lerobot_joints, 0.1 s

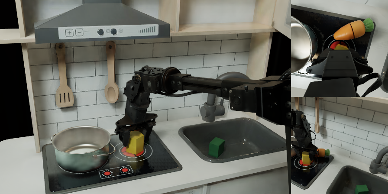R joints 16 15 -4 -3 65 10, 380 103 39, 26 4 -97, 13 -99 -1, 38. Camera -198 325 381, 85 -37 -37, -39 -92 2
{"j1.pos": 16.3, "j2.pos": 14.6, "j3.pos": -4.4, "j4.pos": -2.9, "j5.pos": 65.0, "j6.pos": 10.0, "grip.pos": 74}

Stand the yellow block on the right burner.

{"j1.pos": 16.3, "j2.pos": 14.6, "j3.pos": -4.3, "j4.pos": -2.9, "j5.pos": 64.9, "j6.pos": 10.1, "grip.pos": 0}
